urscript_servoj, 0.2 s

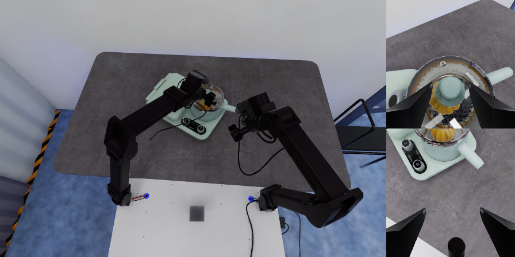R joints 25 69 70 -64 -1 -6, 256 -187 214, 37 21 -90, 50 -86 0, 87. L joints -37 114 97 -22 1 0, 445 -45 184, 60 -47 -64, -62 -79 0, 55. Camera -124 -12 920, 46 3 -89, 3 -100 -1
servoj([0.4321, 1.2088, 1.2228, -1.1169, -0.0208, -0.1062]) # right
rq_move(2) # right
servoj([-0.6411, 1.9842, 1.6872, -0.3876, 0.0150, -0.0001]) # left
rq_move(96) # left

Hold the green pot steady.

rq_move(0) # right
servoj([-0.6393, 1.8824, 1.6479, -0.4496, 0.0164, 0.0011]) # left
rq_move(31) # left
